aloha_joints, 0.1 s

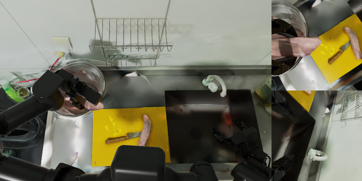R joints 36 -10 -58 -140 -8 42 70, 277 -433 171, 77 32 -55, 39 -92 1, 105. L joints 57 111 64 -127 16 24 -82, 373 241 251, -4 -8 -100, -85 52 0, 55. Camera 70 20 1239, 34 -2 -94, -1 -100 2
[0.997, 1.941, 1.123, -2.221, 0.273, 0.412, -1.429, 0.53, 0.623, -0.170, -1.019, -2.449, -0.148, 0.740, 1.215, 1.00]

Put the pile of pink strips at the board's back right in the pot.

[1.032, 1.993, 1.119, -1.991, 0.291, 0.368, -1.422, 0.14, 0.623, -0.170, -1.019, -2.449, -0.148, 0.740, 1.215, 1.00]
